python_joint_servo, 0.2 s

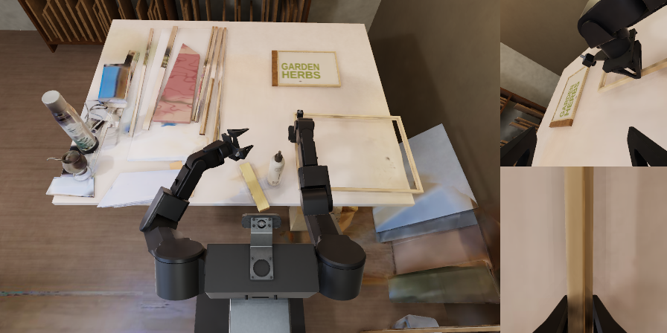R joints -50 2 6 -49 -6 -4 85, 630 -207 55, 24 0 -97, -3 -100 -1, 17. L joints 37 -22 -29 95 -10 -39 -4, 525 18 225, 57 -81 -13, -55 -25 -80, 68. Camera -153 45 1208, 49 -3 -87, -2 -100 2
right.servo_j([-0.874, 0.040, 0.105, -0.851, -0.109, -0.074, 1.480])
right.gripper.move(0.017)
left.servo_j([0.641, -0.388, -0.514, 1.659, -0.177, -0.685, -0.066])
left.gripper.move(0.068)

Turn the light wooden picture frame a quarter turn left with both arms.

right.servo_j([-0.829, 0.233, 0.403, -1.223, -0.455, -0.323, 1.563])
right.gripper.move(0.000)
left.servo_j([0.797, -0.369, -0.632, 1.525, -0.337, -0.690, 0.191])
left.gripper.move(0.063)
